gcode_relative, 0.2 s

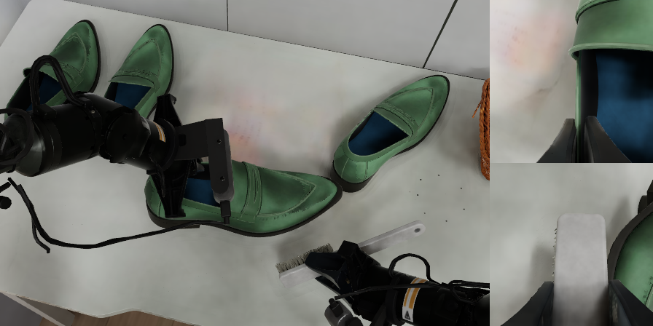R 234 -60 74, 26 82 -51, 21 47 86, 31. L 326 146 135, 35 -26 -90, -91 -32 -26, 4. Camera 11 -3 763, 47 11 -88, 23 -97 0

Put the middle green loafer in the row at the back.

T1 G91 G1 X1.1 Y-0.4 Z-0.4 A0.3 B0.3 C0.3 S0.0
T2 G91 G1 X12.3 Y24.0 Z1.0 A0.5 B0.8 C11.4 S0.0
